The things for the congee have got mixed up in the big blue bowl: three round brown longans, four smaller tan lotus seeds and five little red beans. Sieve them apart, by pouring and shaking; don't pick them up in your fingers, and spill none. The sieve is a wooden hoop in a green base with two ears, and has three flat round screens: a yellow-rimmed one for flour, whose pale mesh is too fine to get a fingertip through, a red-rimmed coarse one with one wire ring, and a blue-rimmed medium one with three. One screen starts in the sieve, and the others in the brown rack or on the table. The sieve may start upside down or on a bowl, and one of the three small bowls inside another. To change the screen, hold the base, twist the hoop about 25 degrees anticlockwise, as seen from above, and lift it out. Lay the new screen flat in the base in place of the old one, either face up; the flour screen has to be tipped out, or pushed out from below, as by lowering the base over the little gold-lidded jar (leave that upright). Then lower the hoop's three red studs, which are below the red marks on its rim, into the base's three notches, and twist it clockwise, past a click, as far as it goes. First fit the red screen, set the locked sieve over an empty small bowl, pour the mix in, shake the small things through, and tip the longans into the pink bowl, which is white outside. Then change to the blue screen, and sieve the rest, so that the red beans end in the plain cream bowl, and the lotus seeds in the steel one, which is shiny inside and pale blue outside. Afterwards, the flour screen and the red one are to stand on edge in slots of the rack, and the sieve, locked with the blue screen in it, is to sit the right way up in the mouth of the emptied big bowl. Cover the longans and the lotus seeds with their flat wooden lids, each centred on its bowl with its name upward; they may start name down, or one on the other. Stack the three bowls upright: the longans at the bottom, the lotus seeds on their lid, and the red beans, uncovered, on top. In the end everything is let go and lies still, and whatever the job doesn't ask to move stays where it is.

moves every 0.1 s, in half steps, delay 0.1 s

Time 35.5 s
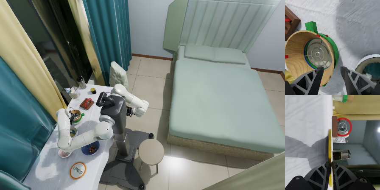C551 R430883509403502525498400500004e503810462 L323846446492595530526531408029e362779354

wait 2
R496488502
R494476504498498500497
R494470504498498498497
R496470504498498498497
R494468504
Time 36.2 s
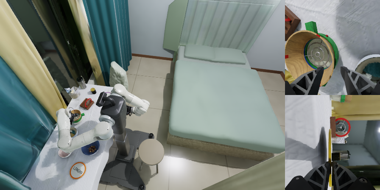C551 R429879510403503524497400502004e504807461 L323846446492595530526531408029e362779354

R494470504498498498498
R494470504
R496472504500498498497
R490478506498496498497
R482480509496494496497
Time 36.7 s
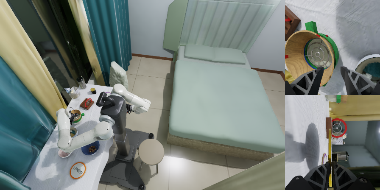C551 R427872511403505522496400504004e507802460 L323846446492595530526531408029e362779354

R478480511496492496497
R478478511496494496497
R480480511496494496498
R478480509496494496497
R478480511496494496498
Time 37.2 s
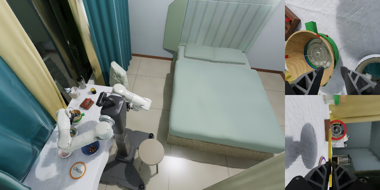C551 R422868513402510517492401508004e509799461 L323846446492595530526531408029e362779354

R478480509496492496497
R488486507498494498497
R486486507498496498498
R482486509496496496497e500500496
R478480511496494496498e498502496
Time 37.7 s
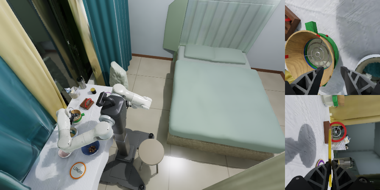C551 R417865515402513512488401512004e510797463 L323846446492595530526531408029e362779354

R479478513498494496497
R476478511498494498497
R476478509496494498498
R476480509496494496497
R476480511496494496498
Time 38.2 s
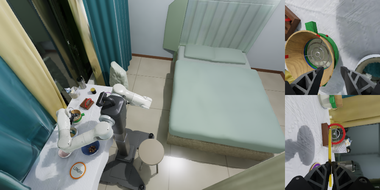C551 R412860517402517507484402515004e510797464 L323846446492595530526531408029e362779354

R486486507
R486488505500496498498
R482486507498496496498
R476480509498496496498
R476480509498496496498
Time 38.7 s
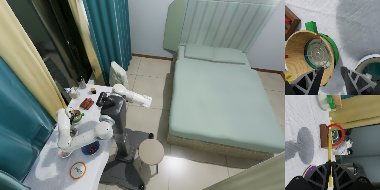C551 R407857520402520503481403517004e511797468 L323846446492595530526531408029e362779354

R476482509500494498497
R478482509500494498498
R476482509498496496498
R474480509
R484486507500498498498
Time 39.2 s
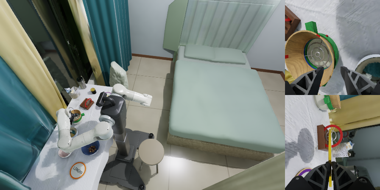C551 R402853522403524500477405519004e511797472 L323846446492595530526531408029e362779354

R484488507e501498520
R478486509
R476484509502498498498
R474482509
R474482509502498498498
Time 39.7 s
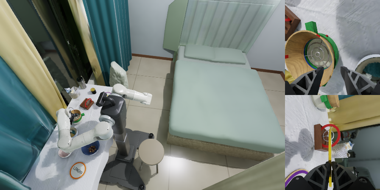C551 R397850524403525499475405519004e511797477 L323846446492595530526531408029e362779354

R474482509
R474482511502498498498e492514510
R472482509e492518508
R480484507
R482488507502502500498
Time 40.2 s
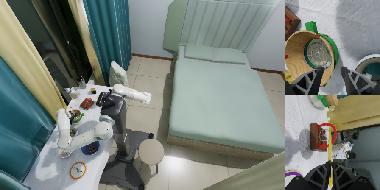C551 R391846526404527498473405518004e510800480 L323846446492595530526531408029e362779354

R478486509504502498498
R472482507506502500497
R472482509506502500497
R472484507506502500498
R472482507
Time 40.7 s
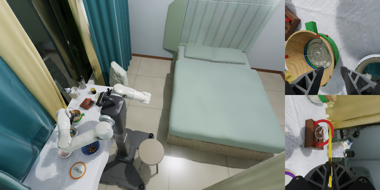C551 R386843528404529501472405515004e509802483 L323846446492595530526531408029e362779354

R472484507504502500497
R472482509506502498498
R482486505
R480488505504502500498
R476490507506504500498
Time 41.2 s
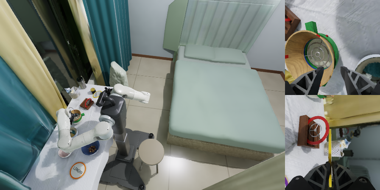C551 R380840530405530504470405512004e507804486 L323846446492595530526531408029e362779354

R470484503506504500498
R470486505506504498498
R470484503506504500498
R470484503506504500498
R470486503506504498498
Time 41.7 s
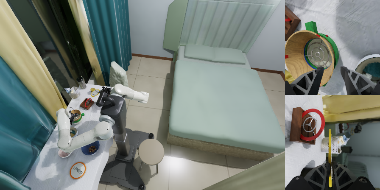C551 R374838532406531510469405509004e504808489 L323846446492595530526531408029e362779354

R470484505508504498498
R480488501
R480490499502502498498
R476494501502502494498
R468486499504502494498
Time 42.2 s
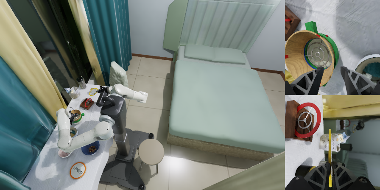C551 R369836533407534514467406506004e501811492 L323846446492595530526531408029e362779354

R468486501504504494498
R468486499504504494498e471522523
R470488499502504494498
R468486499502504494498
R474488499
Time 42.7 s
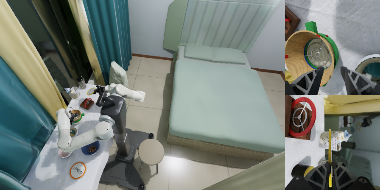C551 R362834534411541519460409506004e494816500 L323846446492595530526531408029e362779354

R474488497502502492498
R472494497499504486498
R466488494497504486498
R468490493497504486498
R472490495498502490498
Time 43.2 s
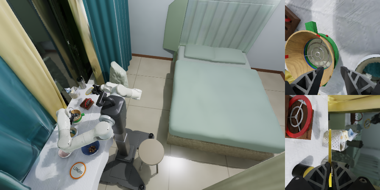C551 R355832534417550522450414509004e484819510 L323846446492595530526531408029e362779354

R474494495495502486498
R472498493493504480498
R468492491493504480498
R476494495495502486498
R476494495495502486498
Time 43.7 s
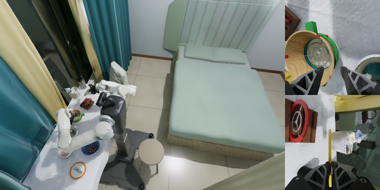C551 R349832532426564522438423515004e469818524 L323846446492595530526531408029e362779354

R474500493491504480498
R468494493491504478498
R478494497495504486498e450454548
R478494497497504486498e452444546
R478502495495504478498
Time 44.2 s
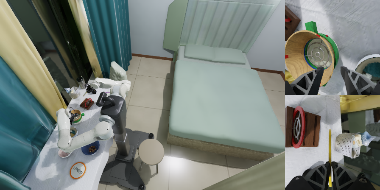C551 R344832530438576519427435522004e454810535 L323846446492595530526531408029e362779354

R470496497493504478498
R478494499495504488498e455454526
R478494499495504486498e453452522
R478500499495504478498
R468494495491506478498
